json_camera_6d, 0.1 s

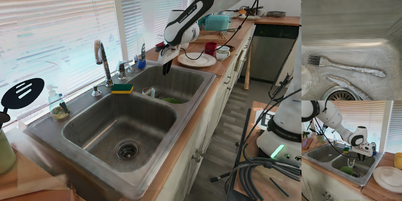R 90 -174 981, -13 78 62, 53 -47 71, 29. Camera 445, -3 -82 -58
{"arm": {"position": [0.090, -0.174, 0.981], "rotation": [-0.839, -0.419, 0.348, 0.528, -0.470, 0.708], "gripper": 0.029}}

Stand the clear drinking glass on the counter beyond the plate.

{"arm": {"position": [0.052, -0.121, 0.934], "rotation": [-0.834, -0.444, 0.327, 0.527, -0.467, 0.710], "gripper": 0.029}}
